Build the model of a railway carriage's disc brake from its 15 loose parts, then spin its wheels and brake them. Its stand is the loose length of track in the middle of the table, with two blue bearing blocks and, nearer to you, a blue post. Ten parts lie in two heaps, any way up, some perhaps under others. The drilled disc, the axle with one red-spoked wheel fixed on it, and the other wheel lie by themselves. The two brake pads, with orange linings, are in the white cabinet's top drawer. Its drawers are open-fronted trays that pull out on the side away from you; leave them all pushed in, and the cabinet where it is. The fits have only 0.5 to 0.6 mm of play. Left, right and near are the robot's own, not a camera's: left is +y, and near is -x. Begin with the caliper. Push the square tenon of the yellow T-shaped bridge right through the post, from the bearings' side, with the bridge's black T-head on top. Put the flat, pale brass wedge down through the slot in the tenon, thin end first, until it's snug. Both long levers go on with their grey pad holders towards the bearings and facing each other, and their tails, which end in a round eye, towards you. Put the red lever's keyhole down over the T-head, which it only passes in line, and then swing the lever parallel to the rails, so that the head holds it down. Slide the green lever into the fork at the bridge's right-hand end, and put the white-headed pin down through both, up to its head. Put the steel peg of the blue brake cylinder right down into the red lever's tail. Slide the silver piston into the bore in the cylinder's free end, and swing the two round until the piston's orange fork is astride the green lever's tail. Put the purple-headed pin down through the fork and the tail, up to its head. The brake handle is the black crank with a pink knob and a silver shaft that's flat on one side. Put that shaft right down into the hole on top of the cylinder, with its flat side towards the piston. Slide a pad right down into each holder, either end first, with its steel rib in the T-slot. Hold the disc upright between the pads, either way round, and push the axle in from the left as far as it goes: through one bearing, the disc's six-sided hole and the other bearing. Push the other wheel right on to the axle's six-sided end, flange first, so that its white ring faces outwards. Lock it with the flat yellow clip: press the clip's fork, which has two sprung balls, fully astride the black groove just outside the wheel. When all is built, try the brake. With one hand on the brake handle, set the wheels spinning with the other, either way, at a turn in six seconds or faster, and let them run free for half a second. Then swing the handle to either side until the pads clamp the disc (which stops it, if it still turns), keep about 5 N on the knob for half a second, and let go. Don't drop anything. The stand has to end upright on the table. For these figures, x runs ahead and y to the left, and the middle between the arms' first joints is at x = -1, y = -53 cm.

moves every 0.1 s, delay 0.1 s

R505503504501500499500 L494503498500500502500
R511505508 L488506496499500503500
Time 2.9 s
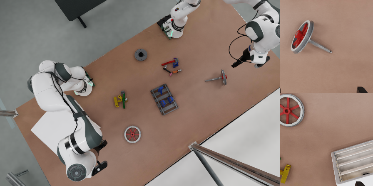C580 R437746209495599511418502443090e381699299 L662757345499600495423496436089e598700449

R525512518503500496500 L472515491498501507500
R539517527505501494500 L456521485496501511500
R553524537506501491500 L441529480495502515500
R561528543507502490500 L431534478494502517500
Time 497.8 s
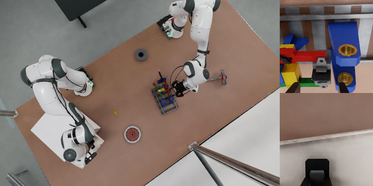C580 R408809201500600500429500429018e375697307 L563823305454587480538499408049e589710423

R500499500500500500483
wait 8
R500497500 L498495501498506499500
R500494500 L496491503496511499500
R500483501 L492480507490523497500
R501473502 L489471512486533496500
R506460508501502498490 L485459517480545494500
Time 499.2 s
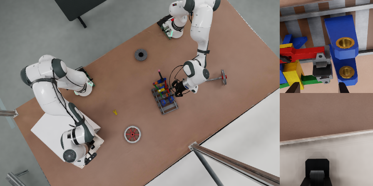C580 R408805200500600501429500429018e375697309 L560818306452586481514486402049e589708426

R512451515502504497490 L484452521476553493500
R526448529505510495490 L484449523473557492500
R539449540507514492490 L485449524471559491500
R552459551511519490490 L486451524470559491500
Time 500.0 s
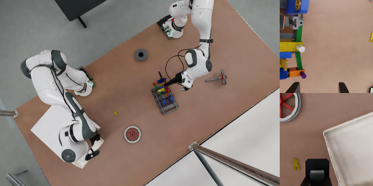C580 R431783226513597522411521460018e374696318 L546787318443582489422442477049e586701441

R565498562522528492490 L487449518467558495500
R565500563523528493490 L488453516470553496500
R564501564524528494490 L489456514472548497500
R564501565525527496490 L493467509479536498500
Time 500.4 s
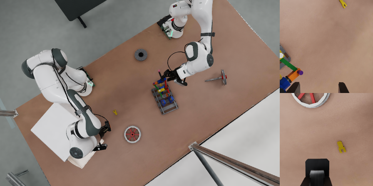C580 R447783242524590537405530488018e375696319 L541775323442581493422447534049e585699446

R563501565526527497490 L496475506485527498500
R563501564527526498490 L499485502492516499500
R562501563528526499490 L502491500497508499500
R562501562529525500490 L503495498500504499500
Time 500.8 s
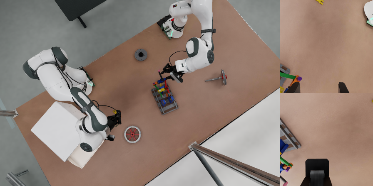C580 R466782262535578552407529521018e376696320 L539769325441581494432454557049e584699448

R562501561530524501490 L504496498
R563502559531522503490 L504496498
R565503557532522504490 L504496497
R567505555533521505490 L504497497
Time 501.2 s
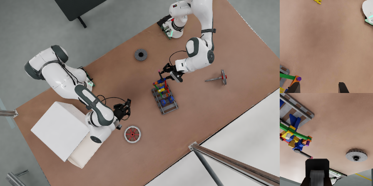C580 R483781283544561566412514546018e378696320 L539768326441581495433454558049e584699448

R567506553533520505490 L504500496
R567507552534518506490 L503503497
R566508552534517507490 L501504497
R566511551533515508490 L500504497
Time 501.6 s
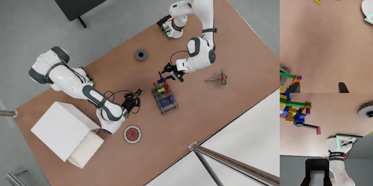C580 R501781302551541575420490560018e382697315 L541768325442581496433455559049e585699448

R566515550532513509490 L499502498
R561518544529511508490
R558519538526510507490
R549516525520508505490
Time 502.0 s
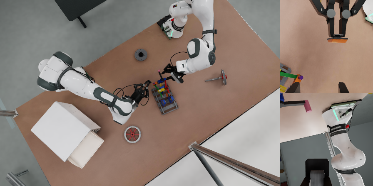C580 R516785320554524581427466559018e390700307 L541768325442581497433454559049e585699447

R540513514516507504490
R529507503510507502490
R521503496507507501490
R515501493504506501490
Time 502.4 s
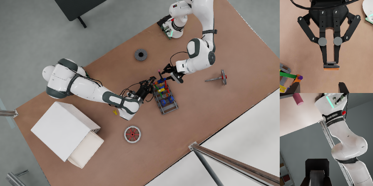C580 R523788326555516582429457555018e396703300 L540768325442581497433454558049e585699447

R512500493502506501490
R511500494502506501490
R510501494502506501490
R508502496501505501490
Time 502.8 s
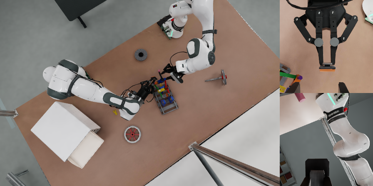C580 R525787325557515581431456557018e397704299 L540768325442581497433454558049e585699447

R505502497501503501490
R502502498
R500501498
R499501498
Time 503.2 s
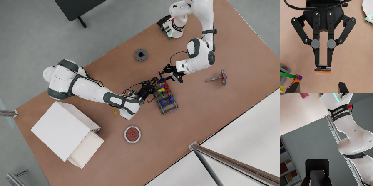C580 R526788324559515580432455558018e397704299 L540768325442581497433454558049e585699447

hold
hold
hold
hold
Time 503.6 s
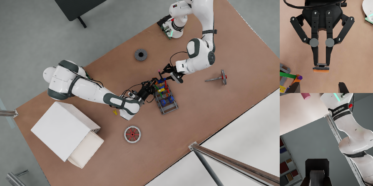C580 R526788324559515580433455558018e397704299 L540768325442581497433454558049e585699447

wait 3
L498503501
L496506500
L491514500
L487521499
L482528497499500500500
L478532496499501500500
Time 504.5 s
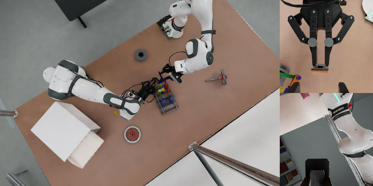C580 R526788324559515580433455558018e397704299 L537772326443582497433455558049e584699446

L478532495
L479530493
L483526492
L486521492
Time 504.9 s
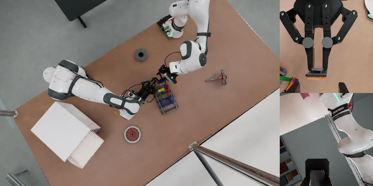C580 R526788324559515580433454558018e397704299 L532779326443582497432455559049e584699446

L489516492
L491513492
L493509492
L494508492
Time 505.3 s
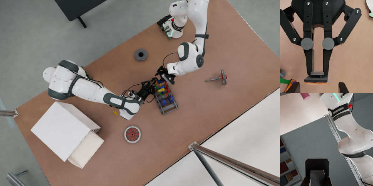C580 R526788324559515580432455558018e397704299 L531782326443582497432455559049e583700444

L494507493
L494507493
L494507493
L494507493
L495506494
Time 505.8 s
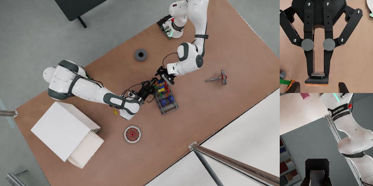C580 R526788324559515580432455558018e397704299 L530782325443582497432456559049e583700444

L497504495
L498500496
L499497497
L499495498
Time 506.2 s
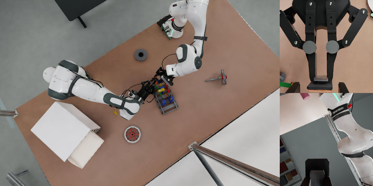C580 R526788324559515580432455558018e397704299 L530785324443582497433455559049e584700442

L499495498
L499496499
L499498500
hold
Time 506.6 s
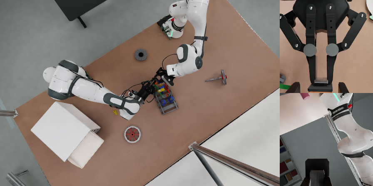C580 R526788324559515580432455558018e397704299 L529783323442581496433455559049e584700442

hold
hold
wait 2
L500500501501501500460
L500500501500500499460
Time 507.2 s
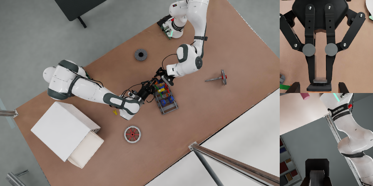C580 R526788324559515580432455558018e397704299 L529783324442581497433455559048e584700442

L501500500500500499460
L501500500500500499469
L501500500500500499470
L501500500500500499470
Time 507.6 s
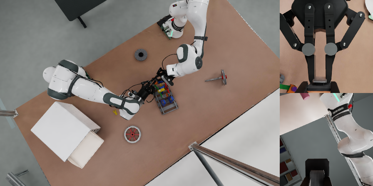C580 R526788324559515580432455558018e397704299 L529783324442581497434455559030e584700442

L501500500500500499470
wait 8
R500500500500500500522
R500500500500500500522
R500499500500500500522
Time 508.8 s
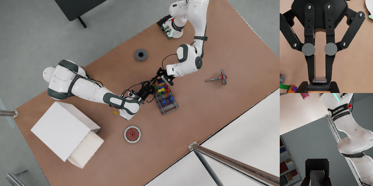C580 R526788324559515580432455558028e397704299 L529783324443582497433456560030e584700442

R499499501500500500511
R498499499
R497498498
R494497493
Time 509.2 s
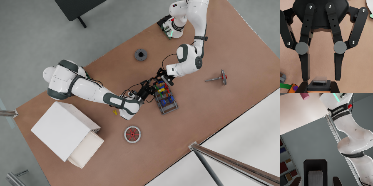C580 R525788324559515580432455558040e396704299 L530783324443582497433456560030e584700442

R491497489
R484496481 L502505497499501499490
R479495474 L505509494498502498490
R476498463497500503500 L514521485494506493490
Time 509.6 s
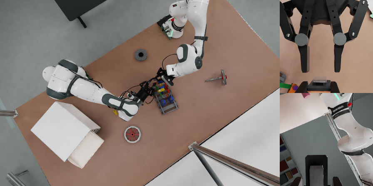C580 R522786318560513579433455559040e394703299 L531784324444583497433457560030e584701441

R474501456494501506500 L522532475490509489490
R481508446490504513500 L530544463486514485490
R487513439487507518500 L535553455484518482490
R497520431483512523500 L536557452485520481490
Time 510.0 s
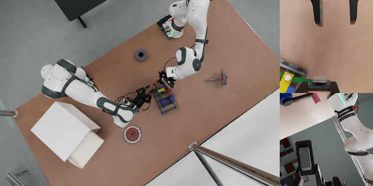C580 R517788304562523575439454564040e392702300 L539795317457590494434473570030e585703436

R506524425480516525500 L535557451486521481490
R510524428481517524500 L528549457488518484490
R512522433482517521500 L522540463490516487490
R511518448486513516500 L513530475493511491490
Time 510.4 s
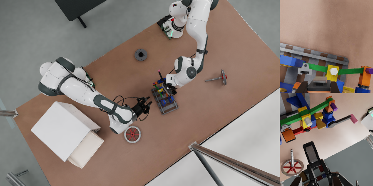C580 R518795282565550557463456582040e390701302 L550812305474596490444493583030e586708426

R510515462490510512500 L507522484495508495490
R508510477494506507500 L503518490496505497490
R507508486496503505500 L501517493497504499490
R506507491498501503500 L501514495497503499490
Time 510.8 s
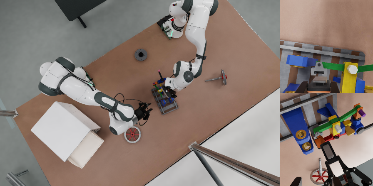C580 R520797274565559547473460588040e390700303 L552818302477597489447497585030e587712420

R506506493498500503500 L501512496497503499490
R506505494499500503500 L501508497497503499490
R506505494499500503500 L500504498497503499490
R507505495 L501502499498503499490
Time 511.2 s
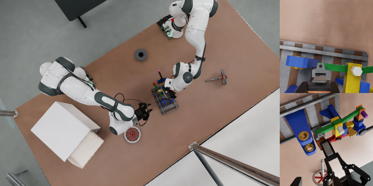C580 R519797273565561546474461588040e390701302 L552821301477597488448498585030e587713419

R507505496 L501501499498503499490
R505505498 L501501499498503499490
R503504498 L501501499498503499490
R501502499 L501501499498502499490
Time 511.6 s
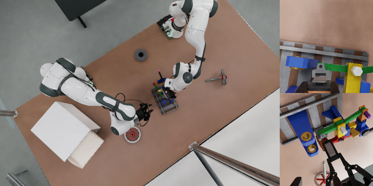C580 R521798273564562546474461588040e391701301 L552821301477597488449498586030e587713419

hold
R499498501
R499498501 L500501502
R498498502 L501501502
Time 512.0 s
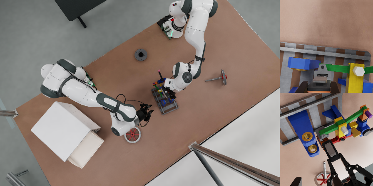C580 R521799272564562546475460588040e392702300 L552822301478597487450500587030e586713419

R498498502
R498498502
R498498501
R498498501 L500498501
R498498501 L500498501
R498498501 L500498501
R498498501 L500498501
R498499501 L500498501
R498499501 L500498501
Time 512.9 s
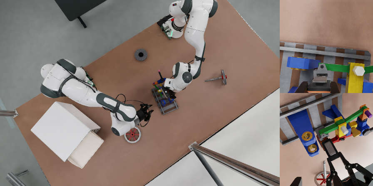C580 R522798272564562546474461588040e392702300 L552822301478597487450500586030e586713419

R498500501 L500498501
R498501501 L500498501
R498501501
R498501501
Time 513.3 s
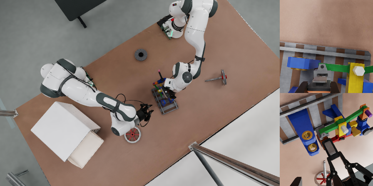C580 R521798272564562546474461588040e391701301 L552822301478597487450500586030e586713419

R498501501
R498501501
hold
hold
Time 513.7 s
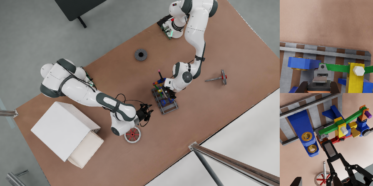C580 R521799273564562546474461588040e391701301 L552821301478597487450500586030e586712419

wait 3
L500501500
L500502499
L500503499
L500504499
L500506498
L500509498
L499510496
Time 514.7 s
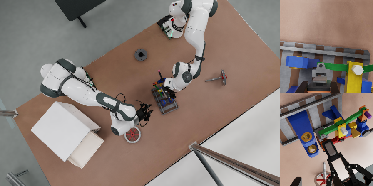C580 R521799273564562546474461588040e391701301 L552822302478597488450500587030e586712419

L498511495
L497511493
L497511492
L497510492
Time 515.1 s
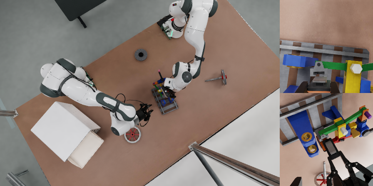C580 R521799273564562546474461588040e391701301 L552823303478597488450499587030e586712419

L497509491
L497508491
L497508491
L497508491
L497507492
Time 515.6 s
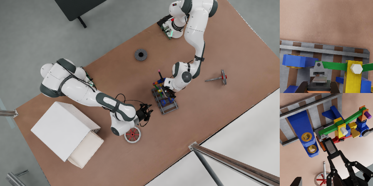C580 R521798272564562546474461588040e391701301 L552824302478597487450500587030e586713419

L497505493
L498502494
L499499495
L500498497
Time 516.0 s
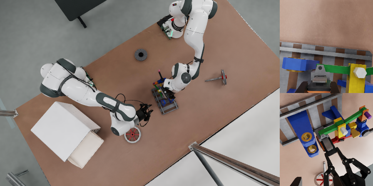C580 R521798273564562546474461588040e391701301 L551826300478597487450500587030e586714417

L500498499
hold
hold
hold
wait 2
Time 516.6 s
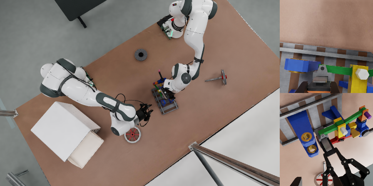C580 R521798273564562546474461588040e391701301 L551826300478597487450500586030e586714417

hold
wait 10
L500500501501500499490
L499500501
L499500500501501498490
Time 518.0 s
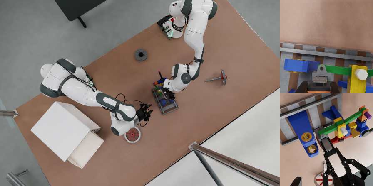C580 R521798273564562546474461588040e391701301 L551826301478597488450499586030e586714417

hold
hold
L501500498
L501500498
